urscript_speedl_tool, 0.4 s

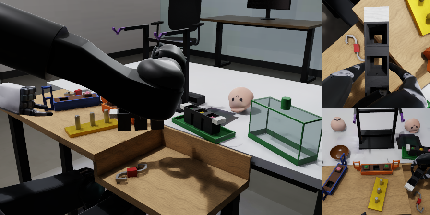R -57 334 859, -34 94 -5, -11 1 99, 35, tips -3 92 169, -5 145 185, -15 93 120, -33 96 122, -55 97 119. L -326 329 880, 81 35 47, 51 0 -86, 49, tips -1 104 160, -1 175 166, 8 104 106, 27 105 107, 46 109 110. Camera 418, 0 34 94, 100 1 0

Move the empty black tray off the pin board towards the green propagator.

speedl(in_tool([-0.100, -0.057, 0.020, -0.12, -0.01, 0.26]), a=5) # right
rq_move(255) # right
set_thumb([0.000, 0.000, 0.000]) # right
set_index([0.000, 0.000, 0.000]) # right
set_middle([0.000, 0.000, 0.000]) # right
set_ring([0.000, 0.000, 0.000]) # right
set_little([0.000, 0.000, 0.000]) # right
speedl(in_tool([0.000, 0.000, 0.000, 0.00, 0.00, 0.00]), a=5) # left
rq_move(101) # left
set_thumb([0.000, 0.000, 0.000]) # left
set_index([0.000, 0.000, 0.000]) # left
set_middle([0.000, 0.000, 0.000]) # left
set_ring([0.000, 0.000, 0.000]) # left
set_little([0.000, 0.000, 0.000]) # left
